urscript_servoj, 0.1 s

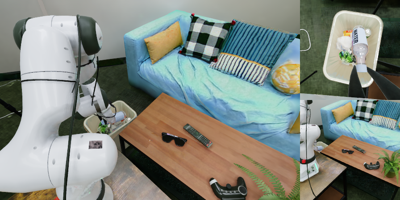R joints 51 45 -1 -129 -20 177 110, 299 387 -44, 4 0 -100, 7 -100 0, 32. Camera 11 -260 808, 53 47 -71, 66 -75 1
servoj([0.8895, 0.7880, -0.0230, -2.2601, -0.3526, 3.0829, 1.9256])
rq_move(160)

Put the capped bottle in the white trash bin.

servoj([0.9314, 0.8985, -0.0674, -2.1852, -0.3547, 3.1439, 1.9381])
rq_move(182)
